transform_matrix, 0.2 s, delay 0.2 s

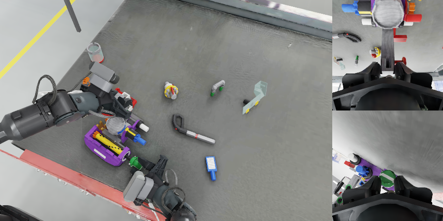R 301 -42 31, 47 77 -43, -84 23 -50, 22. L 437 63 171, 68 -17 -72, 24 97 -1, 26. Camera 131 -195 760, 46 17 -87, 35 -94 0
right matrix: 0.286 -0.838 0.466 0.301 -0.595 0.226 0.771 -0.042 -0.751 -0.498 -0.434 0.031; gripper: 0.022
left matrix: -0.697 0.241 0.675 0.437 0.168 0.970 -0.174 0.063 -0.697 -0.008 -0.717 0.171; gripper: 0.026

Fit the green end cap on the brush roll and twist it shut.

right matrix: 0.288 -0.838 0.463 0.300 -0.595 0.222 0.772 -0.037 -0.750 -0.498 -0.435 0.031; gripper: 0.000
left matrix: -0.697 0.240 0.675 0.437 0.166 0.971 -0.174 0.063 -0.697 -0.009 -0.717 0.171; gripper: 0.000
